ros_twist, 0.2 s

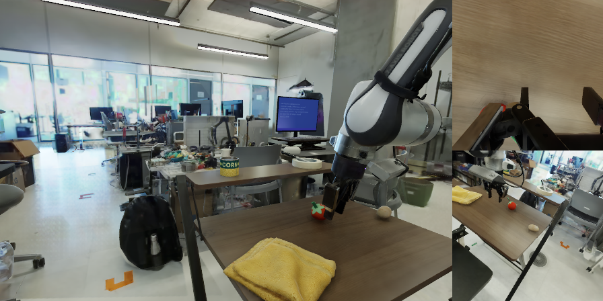R 645 38 72, 17 5 -98, -27 96 1, 59. Camera 246 542 332, 90 -40 -16, -41 -91 2

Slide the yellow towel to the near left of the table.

twist: {linear: {x: -0.028, y: 0.137, z: 0.005}, angular: {x: -0.02, y: 0.09, z: 0.06}}
gripper: {position: 0.088}
